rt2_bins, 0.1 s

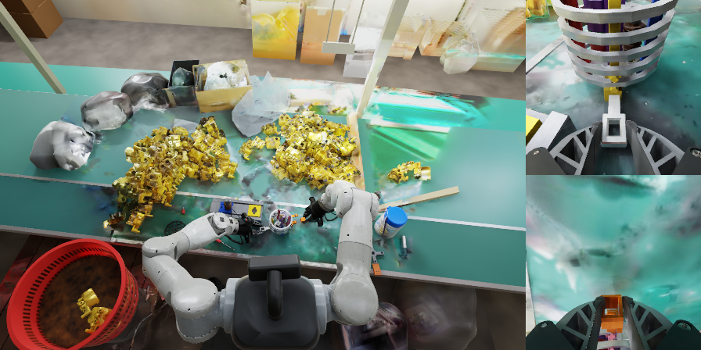R 440 -187 36, -7 49 -87, -99 -15 0, 19. L 411 21 12, 11 -78 -61, -99 -15 0, 22. Camera -119 31 1310, 54 -2 -84, -5 -100 -1

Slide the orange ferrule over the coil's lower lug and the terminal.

0 128 128 127 128 128 128 255 128 128 128 128 128 128 255
